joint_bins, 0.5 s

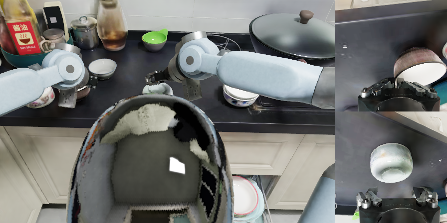R joints -108 -61 92 96 -31 27 -32, 619 29 96, 63 37 -69, -44 89 7, 79. L joints 110 36 -92 -103 41 -35 54, 636 268 58, 71 9 -70, 3 99 16, 6. Camera -93 -10 631, 73 0 -69, 3 -100 2

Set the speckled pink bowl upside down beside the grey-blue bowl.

100 188 145 142 173 81 173 195 120 112 117 133 87 151 85 0
